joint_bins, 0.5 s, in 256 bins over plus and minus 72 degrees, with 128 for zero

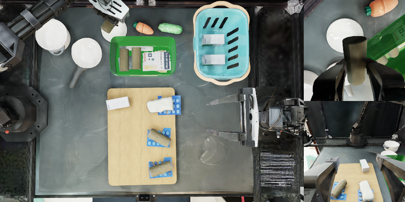R joints 2 -56 70 1 -14 -1, -7 -173 292, -3 100 0, 100 3 1, 63. L joints 45 28 -18 -7 83 -8, 316 114 119, -13 -5 -99, -57 -81 12, 28. Camera 16 -9 868, 4 -2 -100, 0 -100 2

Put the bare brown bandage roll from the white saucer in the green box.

128 128 128 128 128 128 255 111 135 114 134 136 92 70
